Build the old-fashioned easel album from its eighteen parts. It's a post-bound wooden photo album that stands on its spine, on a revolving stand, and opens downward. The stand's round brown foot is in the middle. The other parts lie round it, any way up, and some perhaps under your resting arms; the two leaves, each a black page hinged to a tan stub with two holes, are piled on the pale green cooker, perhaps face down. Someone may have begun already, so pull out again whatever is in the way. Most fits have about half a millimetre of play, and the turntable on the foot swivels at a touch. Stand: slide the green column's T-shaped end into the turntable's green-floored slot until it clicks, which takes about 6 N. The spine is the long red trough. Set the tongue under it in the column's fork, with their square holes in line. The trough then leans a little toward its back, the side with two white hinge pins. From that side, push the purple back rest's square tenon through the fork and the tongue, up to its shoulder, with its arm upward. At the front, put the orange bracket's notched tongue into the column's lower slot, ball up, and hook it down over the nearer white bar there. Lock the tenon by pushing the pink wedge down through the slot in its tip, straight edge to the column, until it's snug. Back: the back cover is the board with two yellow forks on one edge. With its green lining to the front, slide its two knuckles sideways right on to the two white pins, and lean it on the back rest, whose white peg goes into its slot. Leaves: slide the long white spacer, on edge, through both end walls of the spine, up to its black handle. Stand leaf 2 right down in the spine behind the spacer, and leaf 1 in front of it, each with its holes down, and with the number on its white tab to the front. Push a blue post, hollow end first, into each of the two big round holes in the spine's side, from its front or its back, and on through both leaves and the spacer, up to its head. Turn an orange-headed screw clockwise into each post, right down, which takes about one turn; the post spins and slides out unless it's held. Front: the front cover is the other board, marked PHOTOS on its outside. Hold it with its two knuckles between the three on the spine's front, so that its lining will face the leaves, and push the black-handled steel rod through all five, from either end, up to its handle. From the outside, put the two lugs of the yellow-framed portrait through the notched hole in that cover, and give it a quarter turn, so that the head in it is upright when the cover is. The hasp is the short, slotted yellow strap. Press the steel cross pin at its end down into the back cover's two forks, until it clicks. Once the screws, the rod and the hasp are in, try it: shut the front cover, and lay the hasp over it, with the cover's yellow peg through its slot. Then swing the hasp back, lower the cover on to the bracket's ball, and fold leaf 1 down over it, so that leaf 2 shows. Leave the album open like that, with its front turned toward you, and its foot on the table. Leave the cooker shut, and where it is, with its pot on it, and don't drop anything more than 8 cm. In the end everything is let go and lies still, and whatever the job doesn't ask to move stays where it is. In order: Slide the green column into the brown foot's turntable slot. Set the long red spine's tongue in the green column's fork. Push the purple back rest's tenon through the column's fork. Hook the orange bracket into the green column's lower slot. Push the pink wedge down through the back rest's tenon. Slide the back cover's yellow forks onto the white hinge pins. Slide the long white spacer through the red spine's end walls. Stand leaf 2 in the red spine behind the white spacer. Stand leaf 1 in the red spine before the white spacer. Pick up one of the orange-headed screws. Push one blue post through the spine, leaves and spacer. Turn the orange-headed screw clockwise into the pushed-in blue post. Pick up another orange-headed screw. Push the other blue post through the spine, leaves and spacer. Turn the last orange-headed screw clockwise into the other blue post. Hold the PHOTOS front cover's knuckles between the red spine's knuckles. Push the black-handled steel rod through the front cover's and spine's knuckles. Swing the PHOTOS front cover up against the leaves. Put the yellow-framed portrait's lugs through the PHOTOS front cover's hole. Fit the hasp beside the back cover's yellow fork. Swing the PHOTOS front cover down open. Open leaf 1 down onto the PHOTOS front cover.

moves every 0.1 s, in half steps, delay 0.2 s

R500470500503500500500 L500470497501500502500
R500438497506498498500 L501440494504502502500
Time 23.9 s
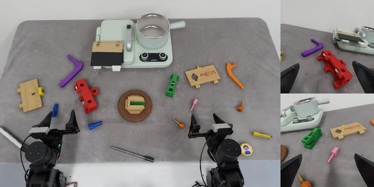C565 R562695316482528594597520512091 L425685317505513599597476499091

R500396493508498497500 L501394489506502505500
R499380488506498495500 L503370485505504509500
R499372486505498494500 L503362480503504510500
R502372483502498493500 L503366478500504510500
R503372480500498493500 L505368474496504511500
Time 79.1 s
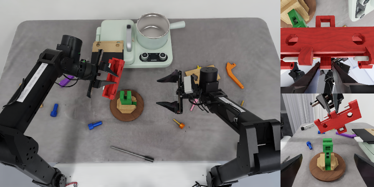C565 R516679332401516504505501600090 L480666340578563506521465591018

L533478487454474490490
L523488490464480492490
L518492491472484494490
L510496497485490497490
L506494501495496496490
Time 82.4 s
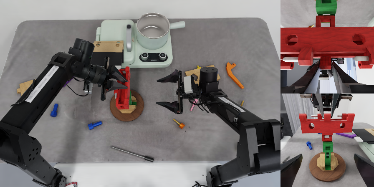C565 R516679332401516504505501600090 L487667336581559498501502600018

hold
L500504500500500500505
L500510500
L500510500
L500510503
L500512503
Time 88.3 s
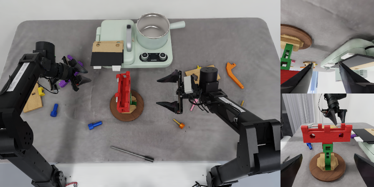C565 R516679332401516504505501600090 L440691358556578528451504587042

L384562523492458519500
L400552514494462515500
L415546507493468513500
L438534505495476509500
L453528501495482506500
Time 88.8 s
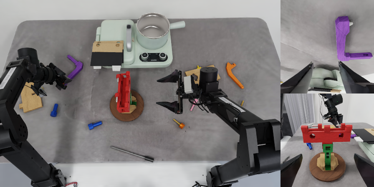C565 R516679332401516504505501600090 L414703362534586537425501567042

L473518498497490502500
L488512497
L498508497
L499508498
L499508498
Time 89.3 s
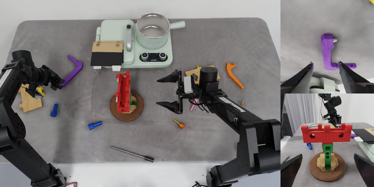C565 R516679332401516504505501600090 L409706362530587539421500561042

L499508498
L499508498
L499508498
L498506497
L499504498
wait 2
L503516508
L508532514
L507526510
L507520510
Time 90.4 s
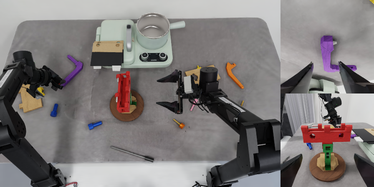C565 R516679332401516504505501600090 L409709363529588538420501561042

L505518514
L507522512
L506518508
L505512506
L505512506
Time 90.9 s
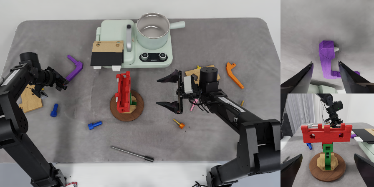C565 R516679332401516504505501600090 L411714366529588538420500560042

L505514506
L506514505
L506512505
L505508504
L501504502
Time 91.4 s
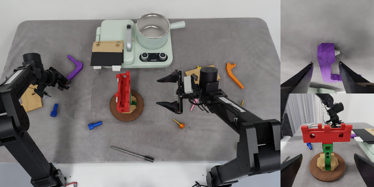C565 R516679332401516504505501600090 L412717367529588538420500561042

hold
hold
L500502500498500501460
L500502500498500501460
L500500500500500500474
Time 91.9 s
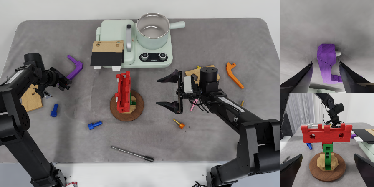C565 R516679332401516504505501600090 L412717367529588538420500560026

L502500499500500500481
L502500499500500500481
L502500499500500500481
hold
hold
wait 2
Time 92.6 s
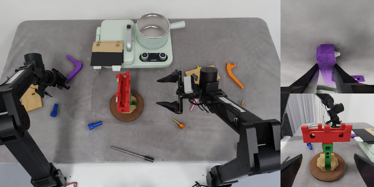C565 R516679332401516504505501600090 L412717367529588538420500560020

L502474499
L502450499
L499422476505516516490
L496410452508530534490
L511418436511548544490
L524430433512558549490
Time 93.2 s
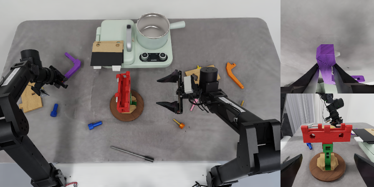C565 R516679332401516504505501600090 L412703361521590538429488569020

L535440438512564549490
L537442444515566549490
L538448448517566548490
L538452451518566547490
L539456455518568547490
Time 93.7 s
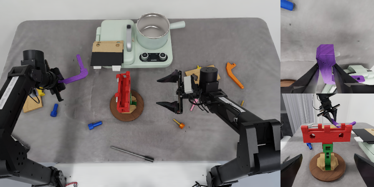C565 R516679332401516504505501600090 L421689349509591541474462589020

L535458458518568547490
L534460462521566547490
L532462463522564549490
L531464468525564549490
L530464474527564548490
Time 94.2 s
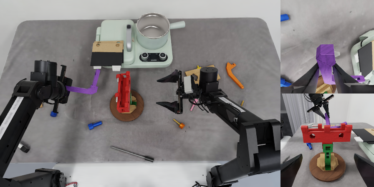C565 R516679332401516504505501600090 L431680338502586551537452580020

L531464481528562549490
L531464484531560550490
L530466492533558550490
L532466498536558550490
L533468510538550546490
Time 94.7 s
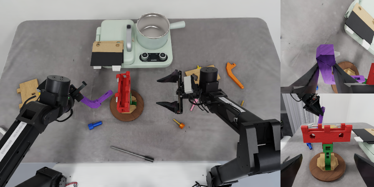C565 R516679332401516504505501600090 L440674330501575566584464539020

L532468518539544544490
L526472530539532538490
L524474537537524532490
L516476538530514520490
L511476534526506510490
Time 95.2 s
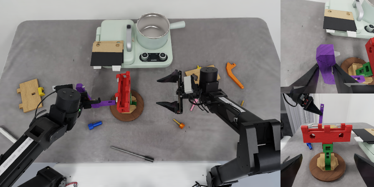C565 R516679332401516504505501600090 L448672333504557582600490502020

L505478524518502504490
L503480513511500501490
L502482509507500500490
L502484506506500498490
L502482506506500498490
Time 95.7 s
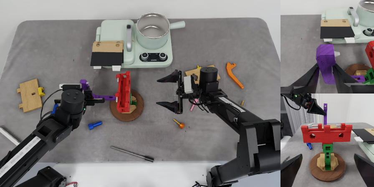C565 R516679332401516504505501600090 L449671336503550586600496499020

L502482506506500498490
L502482506506500498490
L502482506506500498490
L502482506506500498490
L502482506506500498490
L501488504
L500494503
hold
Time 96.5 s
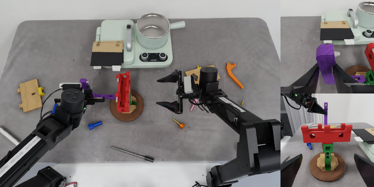C565 R516679332401516504505501600090 L450670337503549587600496498020

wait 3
L506496501
L512498499
L514498499
L514500499
L514498499
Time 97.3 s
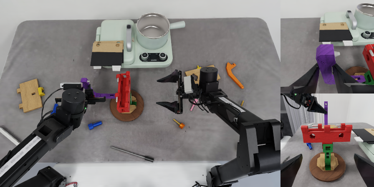C565 R516679332401516504505501600090 L451669337504548588600496498020

L510498500501498502490
hold
hold
hold
hold
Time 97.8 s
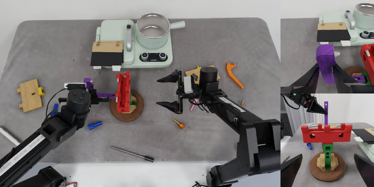C565 R516679332401516504505501600090 L453669337503548588600497498020

hold
L506500498499500498506
L513500497
L513502497
L513504497
L513502497
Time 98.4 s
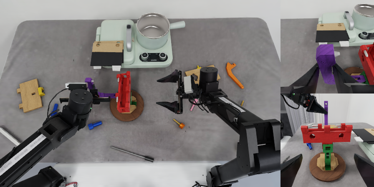C565 R516679332401516504505501600090 L456669337503548588600497499020

L512500499
L506502498
hold
hold
hold
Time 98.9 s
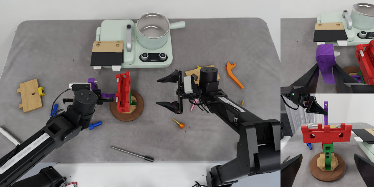C565 R516679332401516504505501600090 L457669336502548588600497499020

L509500498
L516498501500502497500
L520498500
L521498501
L516498501
L516500501
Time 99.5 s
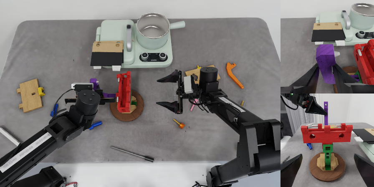C565 R516679332401516504505501600090 L460669336502548588600497499020

L518500501
L518500501
L516500501
L518498501
L514498502
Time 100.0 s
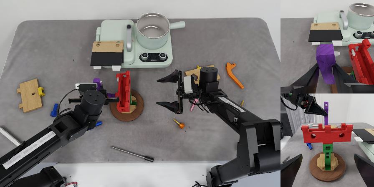C565 R516679332401516504505501600090 L463669336503548588600496498020

L508500501
L507500500
L507500500
L507500500
L506500501
L506500501
L504500499
L504500499
L504500499
L504500499
L504500499
L504500499
L504500499
L503500500
hold
L513500500
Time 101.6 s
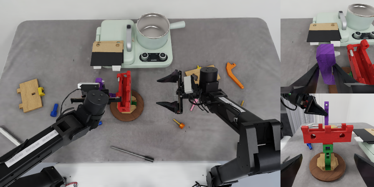C565 R516679332401516504505501600090 L464669337503548588600496499020

L520500500
L523500500
L520500500
L512500499
L510500500
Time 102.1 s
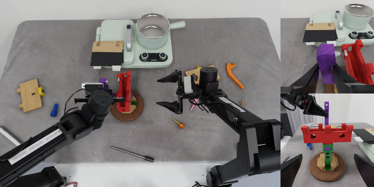C565 R516679332401516504505501600090 L469669336504548588600495497020

L511500501
L513500500
L511500501
L513500500
L510500500
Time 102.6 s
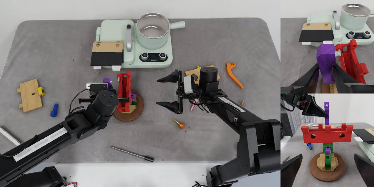C565 R516679332401516504505501600090 L472669336505548588600495497020

L504500499
hold
hold
hold
L498500501500500500520
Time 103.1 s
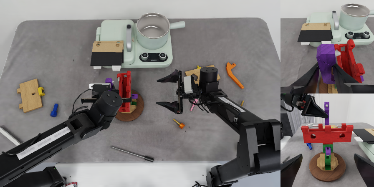C565 R516679332401516504505501600090 L473669336504548588600496498020

L494500499500500500520
L492502499500500503512
L488504501
L488508501500496507500
L487508503500496507500
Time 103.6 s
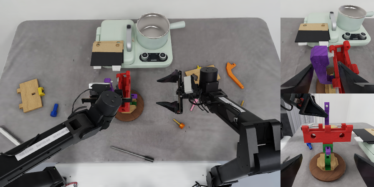C565 R516679332401516504505501600090 L474668336507548588600493496039

L486506501500496507500
L486506501500496507500
L486508501500496507500
L486508501500496507500
L486508501500496507500
L486506501500496507500
L486506501500496507500
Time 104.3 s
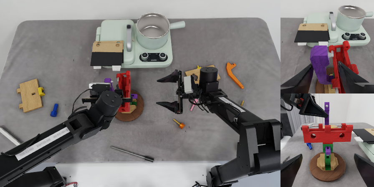C565 R516679332401516504505501600090 L474668336507547588600492496039

L486508501500496507500
L486508501500496507500
R508504524496508495460 L485494481499496508540
R517508548494516489460 L485482464499496508540
R537520580493528480461 L488470441500496507536
R552528597492536473480 L490468427502496509517
R569536603490542467492 L504498424504502512506
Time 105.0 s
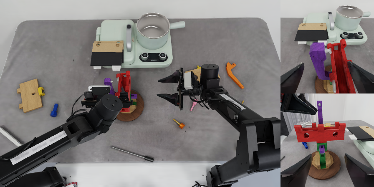C565 R519679340403521512513503599045 L475664330508547588600492495084

R580538600489544466500 L515528428508504514500
R593540592486544465500 L515540438511506514500
R599540586485542464500 L508532448513504513500
R607540574484540462500 L500518464512502509500
R613540565482538461500 L496512475510500507500
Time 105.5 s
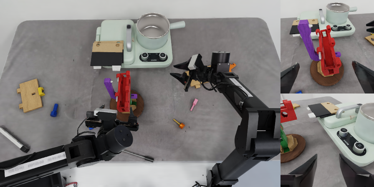C565 R539686364422548541547502588037 L482667311514544589599496486090

R620540551478536461500 L490506490508498507500
R626540542476534463500 L487502500508496507500
R629538527474532462500 L485502504505494506500
R630536518471530462500 L484502505503494508500
R632534504466528463500 L484502505505496509500
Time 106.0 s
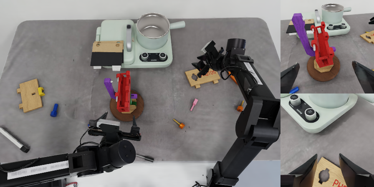C565 R568694378455574550571496571037 L484668308516541590599496484090

R634536493464526462500 L484500505505496509500
R633536476458524465500 L486500505505496509500
R630536466452522467500 L486502505505496509500
R609534454452518474500 L484500505505496509500
R587534446451512479500 L484500505505496506500
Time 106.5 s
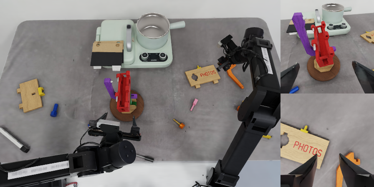C565 R600699379490594532582490556037 L483668308516541590599496484090

R559530449457506487500 L484500505506496508500
R540528454464504492500 L486502505505496509500
R522522463473502498500 L486502505505496509500
R512518470480502500500 L485502504505496509500
R505512481487500500500 L484500505505496509500
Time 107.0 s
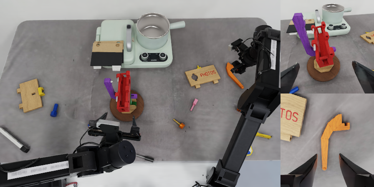C565 R615704370502600505585496552037 L483668308516541590599496484090

R501510489493500500500 L484500505505496509500
R500508493 L485502507505496509500
R499508496 L485502507505496509500
R499508496 L485502507505496509500
R499506496 L484502505505496509500
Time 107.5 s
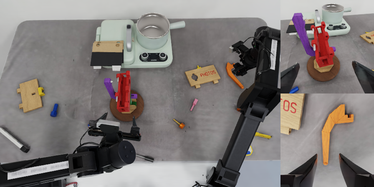C565 R615704368502600501585498552037 L483668307516541590599496484090

R499506496 L484502505505496509500
R500506497 L484502505505496509500
R500506497 L484502505505496509500
R500504497 L484502505505496509500
R500504497 L488502504503496508500
